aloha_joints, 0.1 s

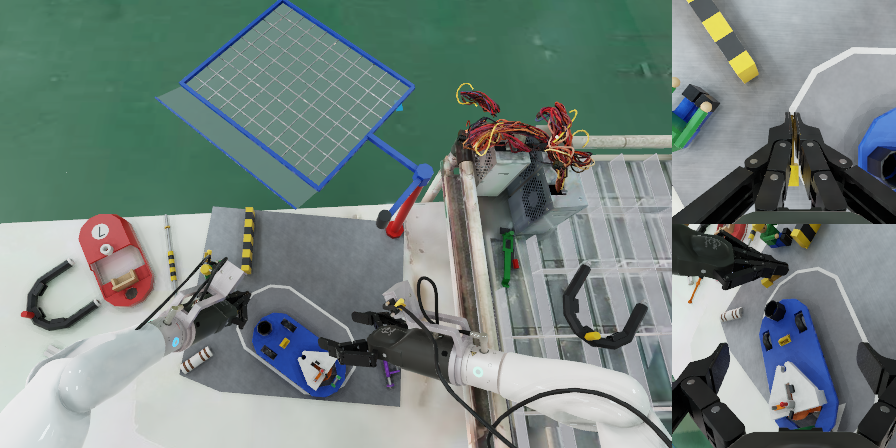R joints 87 -63 -69 26 -50 -63 37, 526 -2 141, 24 77 -58, 53 -61 -59, 98. L joints -92 72 77 -28 82 43 -48, 597 188 29, 39 -29 -88, -54 -84 4, 2. Camera 447 23 918, 34 -3 -94, 3 -100 4
[-1.601, 1.258, 1.338, -0.484, 1.429, 0.751, -0.842, 0.02, 1.520, -1.104, -1.204, 0.460, -0.880, -1.100, 0.652, 0.98]

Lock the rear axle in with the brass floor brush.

[-1.640, 1.202, 1.376, -0.603, 1.470, 0.763, -0.944, 0.00, 1.520, -1.104, -1.204, 0.460, -0.880, -1.100, 0.652, 0.99]
